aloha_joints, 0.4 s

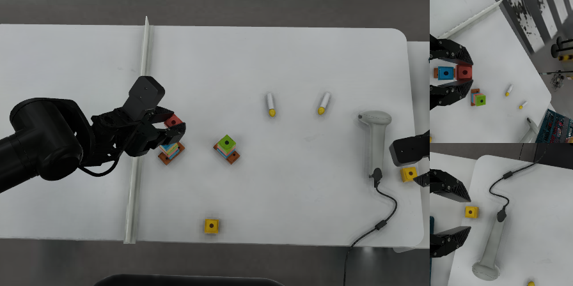R joints -65 -65 86 -69 7 -7 54, 418 -481 80, 2 2 -100, 98 21 2, 52. L joints -70 50 -83 -105 75 37 14, 488 74 156, 45 -45 -77, -70 -71 1, 31. Camera 116 -23 1155, 31 1 -95, 2 -100 0
[-1.215, 0.881, -1.444, -1.838, 1.305, 0.646, 0.253, 0.32, -1.136, -1.140, 1.497, -1.204, 0.118, -0.124, 0.944, 0.53]

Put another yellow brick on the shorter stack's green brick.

[-1.215, 0.880, -1.443, -1.838, 1.305, 0.647, 0.253, 0.19, -1.129, -1.119, 1.495, -1.161, 0.094, -0.086, 0.953, 0.53]
